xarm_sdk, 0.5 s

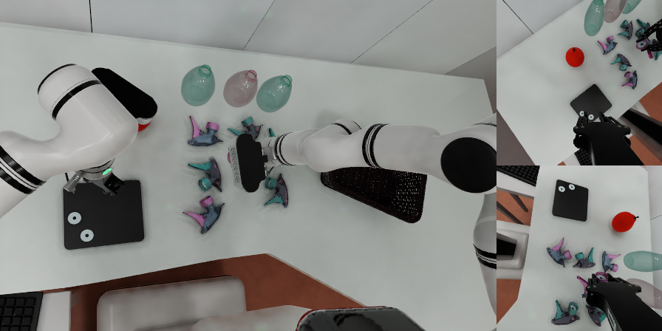R 380 -56 104, 21 16 -96, 96 14 24, 31. L 311 231 176, 0 0 -100, -57 -82 0, 32. Camera 158 207 861, 24 -35 -91, -10 -94 34
right.set_servo_cartesian([379.9, -56.5, 103.8, 166.2, -7.0, 100.0])
right.set_gripper_position(426)
left.set_servo_cartesian([311.0, 230.8, 176.5, 179.8, 0.0, -35.1])
left.set_gripper_position(442)

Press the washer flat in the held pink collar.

right.set_servo_cartesian([387.9, -63.8, 48.3, 176.6, 5.4, 118.9])
right.set_gripper_position(0)
left.set_servo_cartesian([311.4, 230.7, 176.6, 179.8, 0.0, -35.0])
